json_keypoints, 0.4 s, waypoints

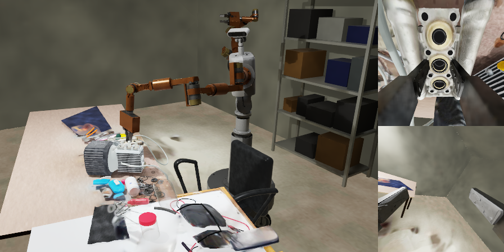R 190 -529 689, 100 3 3, 2 -89 46, 84. L 694 735 99, 7 7 -99, -64 77 1, 26. Base. Head 56 32. Camera 236 2393 798, 7 -94 -34, -100 -8 0
{"right": {"points": [70.3, -532.4, 685.3, 189.4, -482.3, 665.1, 191.0, -574.8, 712.4]}, "left": {"points": [684.9, 726.4, 218.6, 679.1, 752.3, 99.3, 708.6, 717.0, 99.1]}, "base": [0.0, 0.0, 0.000], "head": [0.985, 0.562]}

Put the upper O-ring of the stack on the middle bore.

{"right": {"points": [70.4, -532.5, 685.3, 189.4, -482.3, 665.0, 191.1, -574.8, 712.4]}, "left": {"points": [684.0, 724.2, 223.5, 677.3, 750.4, 104.4, 706.6, 714.9, 103.8]}, "head": [0.984, 0.563]}
